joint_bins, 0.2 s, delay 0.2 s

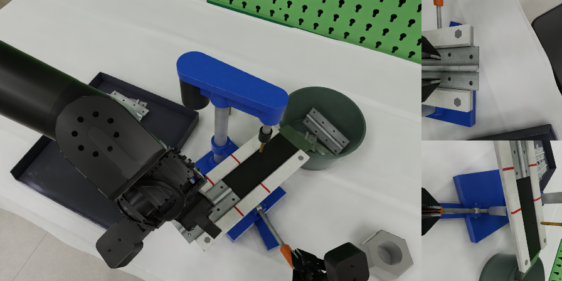R joints 11 -45 11 -123 -23 42 28, 409 -181 121, 49 59 -64, 77 -64 0, 0. L joints -97 29 -117 -111 -33 -19 -57, 397 16 184, 29 -11 -95, 38 93 1, 22. Camera 216 -96 772, 46 23 -86, 45 -89 0

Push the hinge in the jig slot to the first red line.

128 128 128 128 128 128 128 0 137 140 119 102 87 156 117 55
